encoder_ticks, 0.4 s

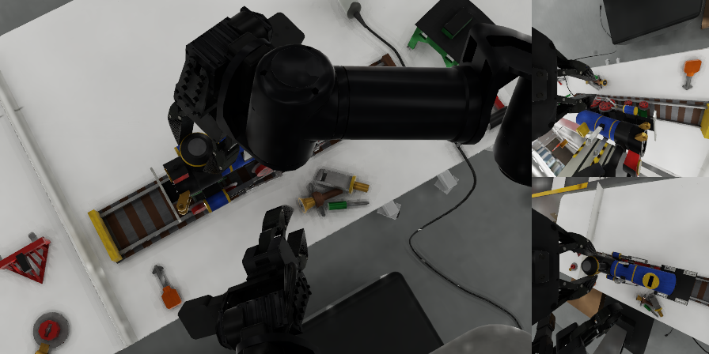R joints -54 -20 65 -93 -160 -47 -80, 460 -2 215, -4 28 -96, -97 -23 -2, 49. L joints -15 25 -71 -119 136 -59 39, 314 -68 118, 39 -44 -81, 90 -3 44, 34. Camera 216 34 1101, 18 -11 -98, -52 -86 0
1428,1816,2790,994,222,1510,1143,49,1880,2331,1237,692,3600,1374,2494,34

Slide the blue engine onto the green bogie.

1394,1842,2842,1025,201,1483,1160,8,1880,2331,1237,692,3600,1374,2494,34
